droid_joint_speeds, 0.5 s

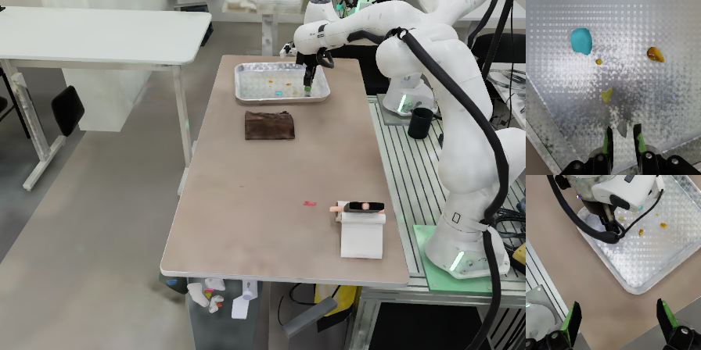R joints 24 -66 -33 -154 -11 110 -54, 320 -427 250, 26 35 -90, 88 -47 7, 87. L joints -56 45 -4 -71 3 124 -46, 400 -267 29, 6 -12 -99, -21 -97 11, 26. Camera 484 1274 869, 4 -77 -64, -100 -6 0

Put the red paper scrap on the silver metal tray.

[0.00, 0.00, 0.00, 0.00, 0.00, 0.00, 0.00, 0.00, 0.00, -0.02, 0.00, -0.02, 0.00, 0.01, 0.00, 0.71]
